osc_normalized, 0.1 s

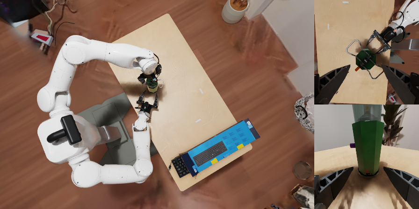R 461 98 41, 62 74 -27, 76 -65 0, 81. L 494 147 249, 3 -10 -99, -99 -12 -1, 82. Camera 388 -162 1407, 6 12 -99, 90 -43 0

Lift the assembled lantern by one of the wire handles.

[-0.033, -0.004, 0.056, -0.028, 0.013, -0.002, -0.97, -0.015, 0.000, 0.006, -0.058, -0.010, -0.002, -0.99]
